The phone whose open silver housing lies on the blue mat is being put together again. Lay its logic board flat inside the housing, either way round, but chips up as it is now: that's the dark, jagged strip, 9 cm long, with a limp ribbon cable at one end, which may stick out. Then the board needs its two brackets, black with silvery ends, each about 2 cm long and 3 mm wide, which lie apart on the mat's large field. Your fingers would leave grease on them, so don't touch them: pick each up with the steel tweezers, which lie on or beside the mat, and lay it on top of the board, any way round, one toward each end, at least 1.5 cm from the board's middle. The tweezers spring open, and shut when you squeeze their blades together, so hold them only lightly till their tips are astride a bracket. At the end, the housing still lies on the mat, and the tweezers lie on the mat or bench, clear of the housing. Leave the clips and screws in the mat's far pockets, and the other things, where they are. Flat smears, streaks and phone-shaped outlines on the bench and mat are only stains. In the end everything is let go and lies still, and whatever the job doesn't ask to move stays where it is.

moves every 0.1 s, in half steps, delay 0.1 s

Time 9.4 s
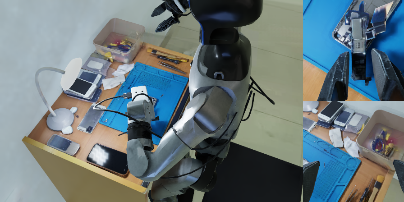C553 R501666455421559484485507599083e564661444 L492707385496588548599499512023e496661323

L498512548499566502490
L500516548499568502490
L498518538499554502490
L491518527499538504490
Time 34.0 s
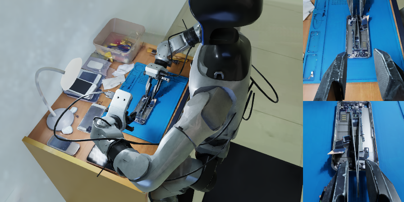C553 R498713410468558426408500540014e551660447 L484691380534558574591499459028e496648311

hold
hold
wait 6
R500490500
R500482500
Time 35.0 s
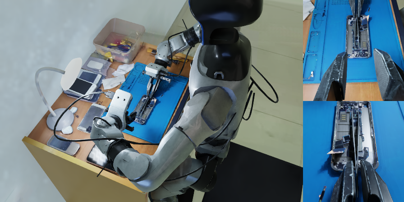C553 R498713410467559426408500540006e552659447 L484691380534558574591499459028e496648311

R515466510501504498500
R528456521503508497500
R561456550509518494500
R580460566513524494500
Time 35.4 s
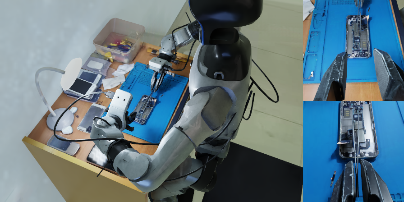C553 R503708415467563430410501544006e556652450 L484691380534558574591499459028e496648311

R592472573513526494500
R584476573514526498500
R556494555509520502500
R533510539507514502500
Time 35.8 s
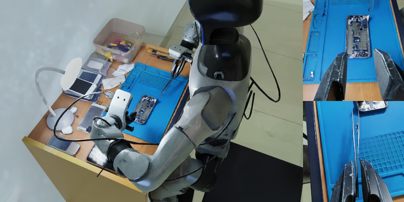C553 R521705428462572442418502557006e567637453 L484691380534558574591499459028e496648311

R510512520503508503500
R513510511
R509506504
R508506500
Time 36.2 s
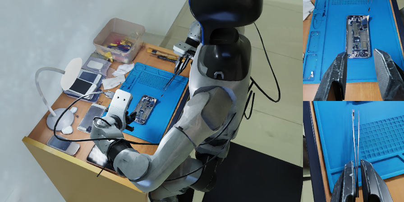C553 R523706432458572446420499561006e568635452 L484691380534558574591499459028e496648311

R508506500
R508504500
R506504500
R504502499
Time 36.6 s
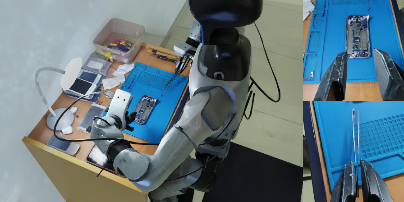C553 R523706432458573446421500561006e568636452 L484691380534558574591499459028e496648311

hold
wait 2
R496504493
R492506486
R490508486
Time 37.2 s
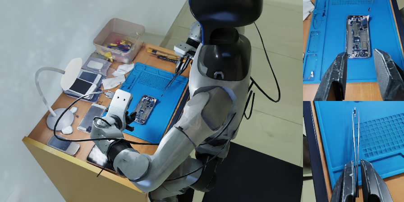C553 R524707432458573446421500561006e569636452 L484691380534558574591499459028e496648311

R494506491
R497508497
R498508499
R498506501
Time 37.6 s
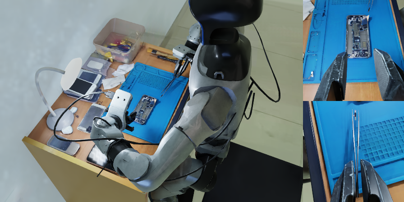C553 R522708430458572445421500562006e569637452 L484691380534558574591499459028e496648311

hold
hold
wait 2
R498504499
R498510494
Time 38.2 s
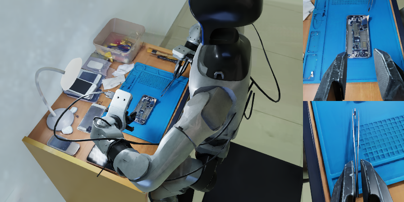C553 R522709430458573446421500562006e569638452 L484691380534558574591499459028e496648311

R499512496
R502512499
R501508502
hold
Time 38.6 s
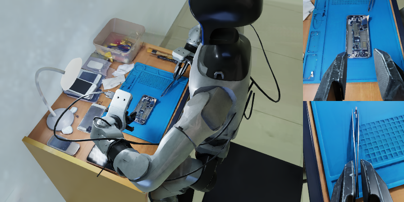C553 R522710430458573446421500561006e569640452 L484691380534558574591499459028e496648311

hold
hold
hold
R499500498500500500494
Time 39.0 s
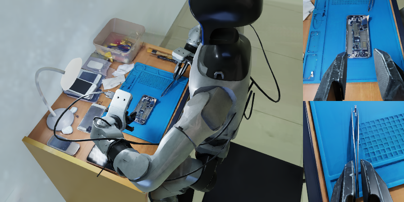C553 R522711430458573446421500561006e569640452 L484691380534558574591499459028e496648311

R499500498500500500494
R499498498
hold
hold
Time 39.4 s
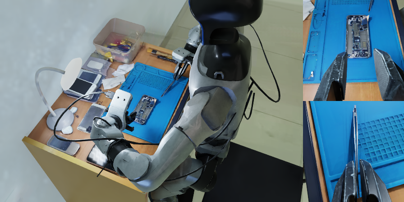C553 R522711430458573446421500561004e569640452 L484691380534558574591499459028e496648311

hold
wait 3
R502492501
R501484502
R474476503493494506497
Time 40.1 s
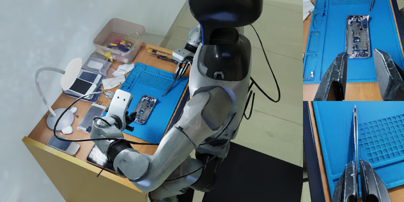C553 R523710430459573446420500561004e568641452 L484691380534558574591499459028e496648311

R445472504484488510497
R413492490470476518497
R399514477461468523497
R427528468465472518497
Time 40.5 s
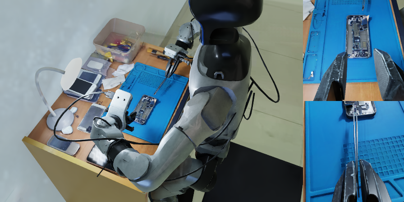C553 R511707428459562433414500551004e564647451 L484691380534558574591499459028e496648311

R466532480481478507497
R495522491492488502497
R497510497
hold
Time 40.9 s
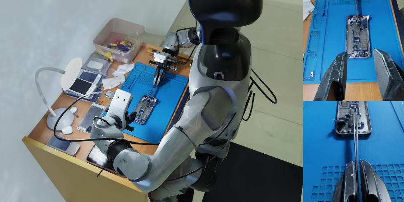C553 R504712423465550421409501541004e552662446 L484691380534558574591499459028e496648311

R496498499
R493496498
R494496500
R496498499
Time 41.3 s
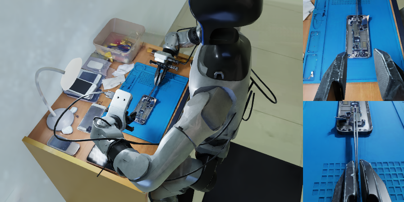C553 R504712424465550421409501540004e552662446 L484691380534558574591499459028e496648311

hold
hold
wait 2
R498504501
R496510501
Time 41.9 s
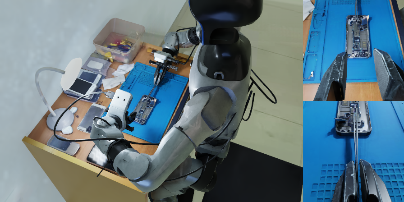C553 R504712423465550421408500540004e552662446 L484691380534558574591499459028e496648311

R499514502
R501514504
R503510503
R503506503
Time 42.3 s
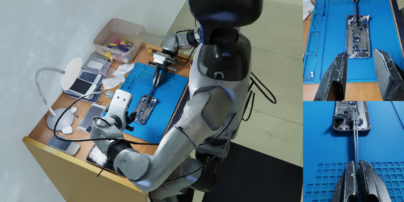C553 R503714423465549420409500541004e550664444 L484691380534558574591499459028e496648311

R502504501
hold
hold
hold
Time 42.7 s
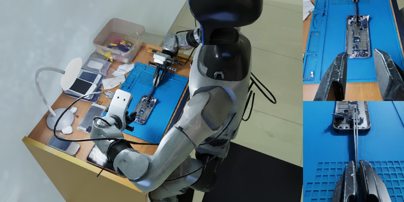C553 R503714423465549420408500540004e550664444 L484691380534558574591499459028e496648311

hold
hold
R502502499499502498514
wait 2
R500498500501500502492
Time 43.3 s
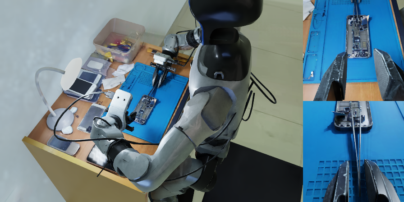C553 R503714424465550420409501540016e550664444 L484691380534558574591499459028e496648311

R500498500501500502491
hold
hold
hold
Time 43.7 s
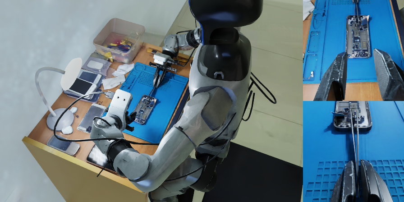C553 R503714423465549421409500541006e550664444 L484691380534558574591499459028e496648311

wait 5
R500490500
R500482500
R497482503501512498500
R488484503499524498500
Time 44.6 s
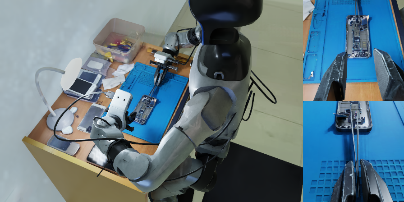C553 R504713424465551421409500541006e552662445 L484691380534558574591499459028e496648311

R482490509501540496500
R474494513503552497500
R472500520507558496500
R472504520507560496500
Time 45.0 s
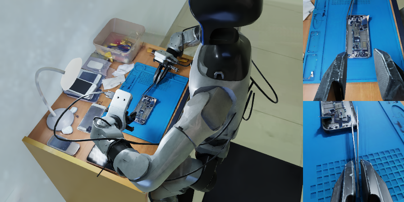C553 R503712426449554434421501561006e559658447 L484691380534558574591499459028e496648311

R476510517503546497500
R481514513502534499500
R488510509502518499500
R495506503500508500500
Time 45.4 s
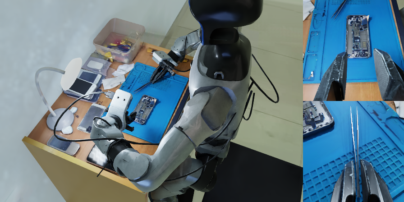C553 R499714429435557450439500579006e563657447 L484691380534558574591499459028e496648311

hold
hold
hold
R499502502500502500524
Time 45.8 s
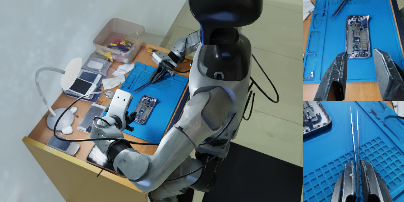C553 R499714429434557451440500580006e564657447 L484691380534558574591499459028e496648311

R499502502500502500524
R500502500499500498514
hold
hold
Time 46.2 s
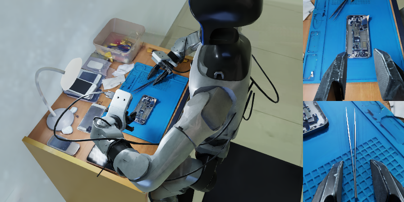C553 R499714429433557452442499581029e564657447 L484691380534558574591499459028e496648311

hold
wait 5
R502488499
R502476499
R502460501
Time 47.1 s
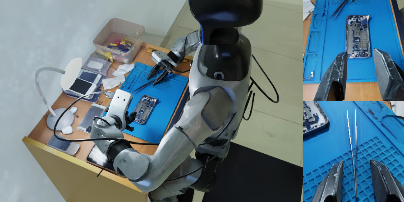C553 R499714429435558452441500581029e564656447 L484691380534558574591499459028e496648311

R495446503500502506500
R503428510500502506500
R510414514498502507500
R507422511498502507500
